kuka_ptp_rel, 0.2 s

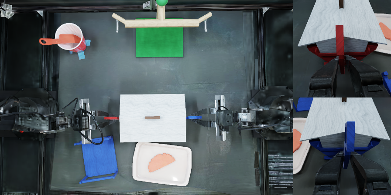R joints 6 -15 75 10 -37 -4, -14 -145 96, -1 91 -42, 100 1 -1, 8. L joints -14 -15 74 -27 -39 14, -16 142 96, 5 -91 -41, -100 -6 1, 8. Camera 5 0 900, 7 2 -100, -1 -100 -2

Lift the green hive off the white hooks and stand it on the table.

R: PTP_REL {A1 -0.41, A2 0.55, A3 0.08, A4 -0.76, A5 -0.60, A6 0.49}
R: GRIP(0.0)
L: PTP_REL {A1 0.01, A2 0.36, A3 0.01, A4 0.20, A5 -0.07, A6 -0.55}
L: GRIP(0.0)
